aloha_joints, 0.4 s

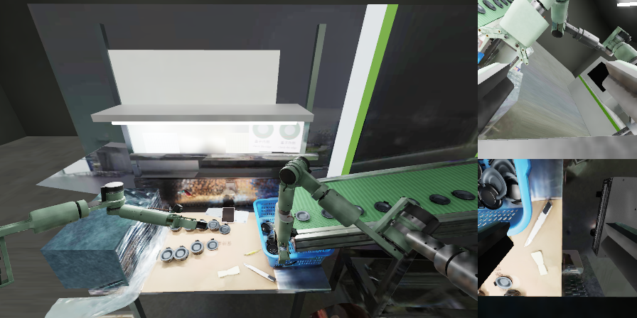R joints 162 -81 -126 -66 53 115 141, 589 -150 215, 0 0 -100, -100 -1 0, 75. L joints 36 56 -29 -63 -166 68 59, 551 117 380, -24 -97 1, -68 18 71, 75. Torso joints 672. Base. Camera 95 0 843, 90 0 -44, 0 -100 0
[0.621, 0.982, -0.499, -1.106, -2.895, 1.192, 1.038, 1.00, 2.819, -1.408, -2.191, -1.149, 0.923, 2.009, 2.453, 1.00, 0.672, 0.000, 0.000, 0.000]

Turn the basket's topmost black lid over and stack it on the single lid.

[0.621, 0.982, -0.499, -1.106, -2.895, 1.192, 1.038, 1.00, 2.819, -1.408, -2.191, -1.149, 0.923, 2.009, 2.453, 1.00, 0.672, 0.020, 0.000, 0.000]
